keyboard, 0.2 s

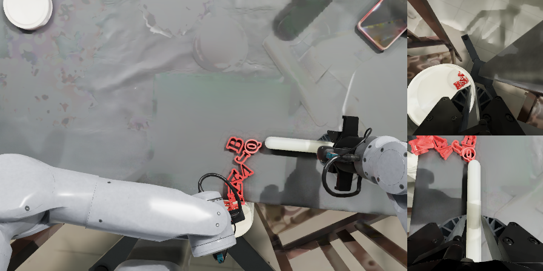R 209 793 -96, -32 95 2, 8 0 100, 26. L -19 862 -281, 4 95 -30, -95 -6 -31, 5. Camera 819, -5 99 -9, 100 5 0

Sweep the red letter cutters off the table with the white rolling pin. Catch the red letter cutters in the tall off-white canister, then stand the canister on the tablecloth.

R> a4 s29 x26 L> a1 f1 x5
